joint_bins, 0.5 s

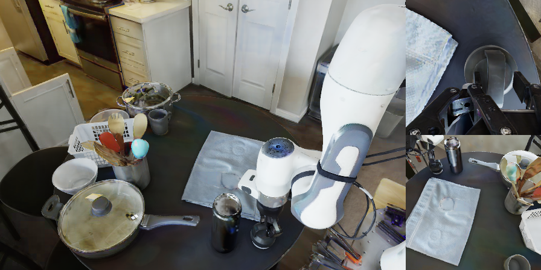R joints 14 21 -2 -156 -15 173 -24, 352 83 82, -5 -7 -100, -79 62 0, 44. Camera 212 541 832, 50 -57 -65, -76 -65 -1

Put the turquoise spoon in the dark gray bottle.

102 65 156 119 162 79 98 127
